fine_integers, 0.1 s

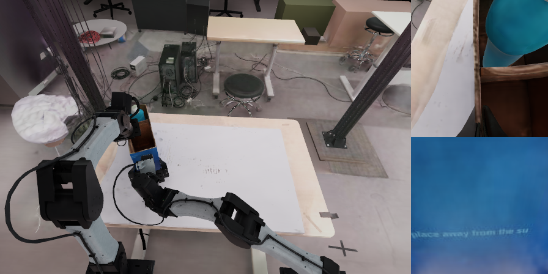R 368 287 65, 92 34 -21, 35 -94 1, 96. L 445 367 157, 50 23 -83, 38 -92 -3, 3. Camera -90 50 796, 64 1 -77, 4 -100 2
36766,28743,6501,-22477,-4188,-18263,9565,44509,36670,15659,-28300,-5533,-8448,343

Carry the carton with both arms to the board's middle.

37379,27042,12019,-22385,-4480,-18394,5473,45136,35085,21282,-28108,-5590,-9326,0
